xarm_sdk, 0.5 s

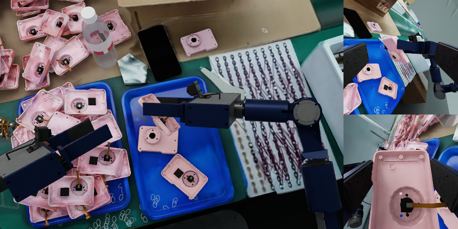R 473 -26 165, 37 88 -29, 36 -42 -83, 67. L 429 101 241, 35 -89 -30, -45 -44 78, 86. Camera 239 -6 868, 28 -7 -96, -25 -97 -1
right.set_servo_cartesian([473.3, -25.8, 164.7, -109.0, -28.3, -13.4])
right.set_gripper_position(660)
left.set_servo_cartesian([429.5, 100.8, 240.9, 111.0, -33.6, 9.2])
left.set_gripper_position(850)

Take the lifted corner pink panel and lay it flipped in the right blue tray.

right.set_servo_cartesian([445.8, -21.7, 214.1, -90.1, -0.7, -32.3])
right.set_gripper_position(552)
left.set_servo_cartesian([387.1, 34.7, 210.9, 90.7, -0.4, 32.7])
